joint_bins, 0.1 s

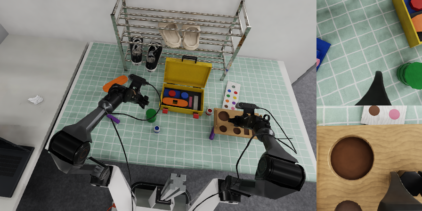R joints -11 85 -42 8 25 -16, 319 -352 82, 46 -5 -89, -4 -100 4, 26. L joints -20 83 -62 -2 41 2, 342 164 166, 46 -19 -87, -38 -92 0, 61. Camera -117 40 910, 50 3 -87, 11 -99 3

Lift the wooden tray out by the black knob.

122 129 130 137 127 114 0 128 128 128 128 128 128 154
